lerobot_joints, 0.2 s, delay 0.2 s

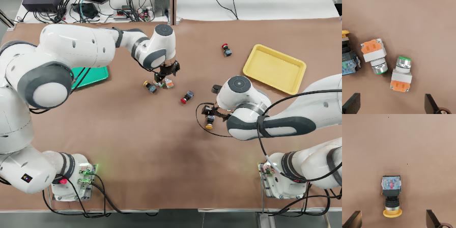R joints 25 -5 30 -156 3 153 67, 232 -198 95, -1 1 -100, -25 -97 -1, 84. L joints -34 35 -14 -98 10 133 -87, 472 44 85, 0 0 -100, 57 -82 -1, 85. Camera -50 21 934, 34 1 -94, 0 -100 -1
{"right_j1.pos": 25.1, "right_j2.pos": -5.1, "right_j3.pos": 29.6, "right_j4.pos": -155.9, "right_j5.pos": 2.9, "right_j6.pos": 152.8, "right_j7.pos": 67.0, "right_grip.pos": 99, "left_j1.pos": -34.0, "left_j2.pos": 35.3, "left_j3.pos": -14.1, "left_j4.pos": -97.8, "left_j5.pos": 10.3, "left_j6.pos": 133.4, "left_j7.pos": -87.3, "left_grip.pos": 100}

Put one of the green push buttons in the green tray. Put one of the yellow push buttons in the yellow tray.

{"right_j1.pos": 23.0, "right_j2.pos": 1.1, "right_j3.pos": 28.8, "right_j4.pos": -153.2, "right_j5.pos": -4.2, "right_j6.pos": 155.3, "right_j7.pos": 70.6, "right_grip.pos": 99, "left_j1.pos": -35.0, "left_j2.pos": 39.4, "left_j3.pos": -13.7, "left_j4.pos": -94.3, "left_j5.pos": 11.0, "left_j6.pos": 134.0, "left_j7.pos": -88.0, "left_grip.pos": 100}
